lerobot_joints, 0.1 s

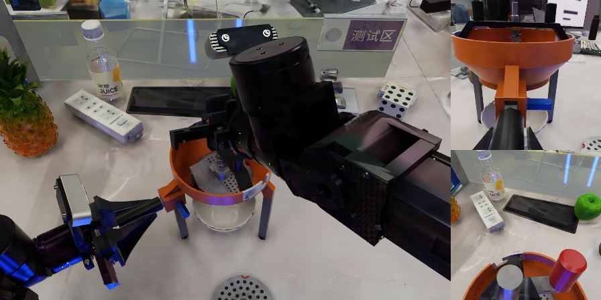R joints 38 94 83 -17 13 14, 422 -27 270, 80 35 -48, 34 -93 -12, 17. L joints -12 114 31 87 50 -1, 363 86 126, 47 -88 4, -88 -47 -1, 20. Camera 71 -26 604, 65 -1 -76, -1 -100 0
{"right_j1.pos": 37.7, "right_j2.pos": 93.9, "right_j3.pos": 83.1, "right_j4.pos": -17.0, "right_j5.pos": 13.2, "right_j6.pos": 14.1, "right_grip.pos": 20, "left_j1.pos": -11.9, "left_j2.pos": 113.6, "left_j3.pos": 31.4, "left_j4.pos": 87.2, "left_j5.pos": 50.3, "left_j6.pos": -1.4, "left_grip.pos": 23}

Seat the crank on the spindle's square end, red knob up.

{"right_j1.pos": 37.4, "right_j2.pos": 92.8, "right_j3.pos": 80.4, "right_j4.pos": -14.6, "right_j5.pos": 13.2, "right_j6.pos": 10.4, "right_grip.pos": 0, "left_j1.pos": -11.9, "left_j2.pos": 113.6, "left_j3.pos": 31.4, "left_j4.pos": 87.2, "left_j5.pos": 50.3, "left_j6.pos": -1.4, "left_grip.pos": 0}
